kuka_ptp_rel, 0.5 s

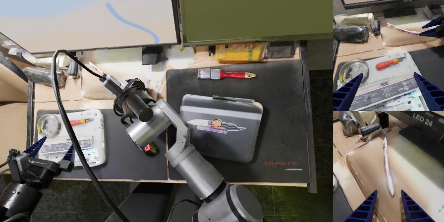R joints -30 -18 40 -83 -33 39 -101, 436 51 35, 49 59 -64, 78 -63 0, 49. L joints 50 18 -11 -142 10 29 92, 242 232 120, 80 -10 -59, -14 -99 -2, 103. Camera 298 -205 710, 7 14 -99, 1 -99 -14

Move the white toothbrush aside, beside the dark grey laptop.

R: PTP_REL {A1 -9.83, A2 3.04, A3 3.96, A4 15.32, A5 -13.20, A6 -5.82, A7 -10.08}
R: GRIP(47.8)
